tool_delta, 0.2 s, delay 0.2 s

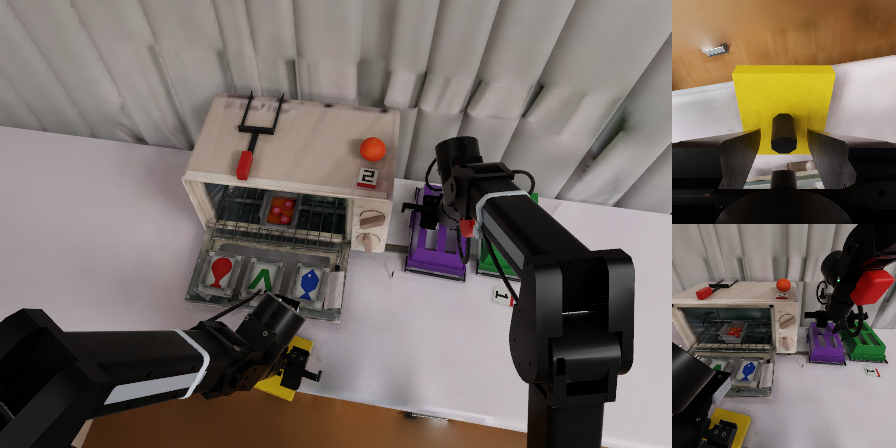R 204 707 447, 8 93 35, -98 1 20, 31. L -99 752 210, 10 95 29, -94 0 33, 44. Camera 793, 0 84 53, 100 0 0

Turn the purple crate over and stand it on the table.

R502501515500500501501 L501499481500500500501
